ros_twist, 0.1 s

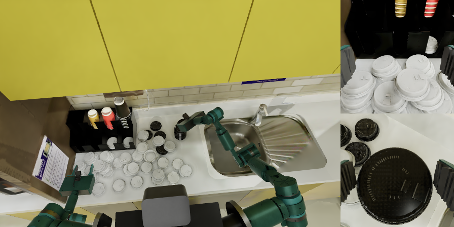R 587 -135 195, 50 32 -81, 54 -84 0, 73. L 361 461 168, 94 -3 -35, -3 -100 0, 80. Camera -96 -13 1300, 57 -3 -82, -9 -100 -2

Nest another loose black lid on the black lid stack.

right_twist: {linear: {x: 0.015, y: -0.002, z: 0.017}, angular: {x: 0.00, y: 0.00, z: 0.00}}
right_gripper: {position: 0.070}
left_twist: {linear: {x: 0.000, y: 0.000, z: 0.000}, angular: {x: 0.00, y: 0.00, z: 0.00}}
left_gripper: {position: 0.080}
